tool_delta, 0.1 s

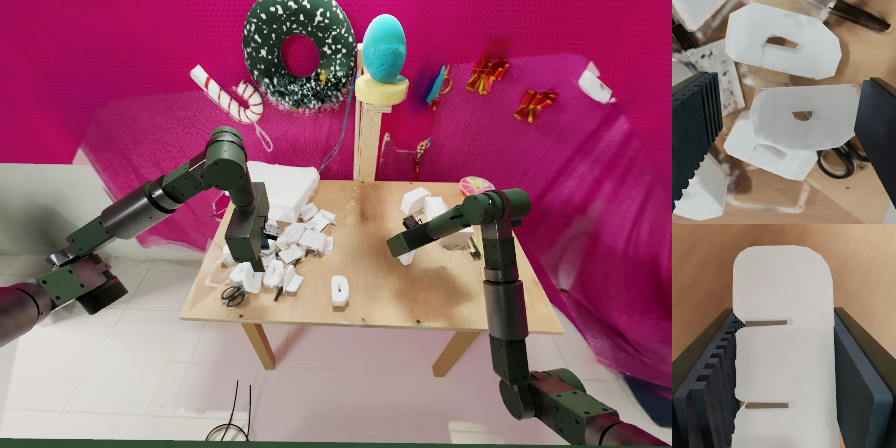R 171 572 480, -22 86 45, 90 -1 44, 28. L -170 518 404, 0 100 0, 0 0 -100, 56. Base. Head 0 46. Camera 608, 0 72 70, 100 0 0

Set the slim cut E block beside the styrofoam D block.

R499500500500499500496 L500500500500500500501 B500500500
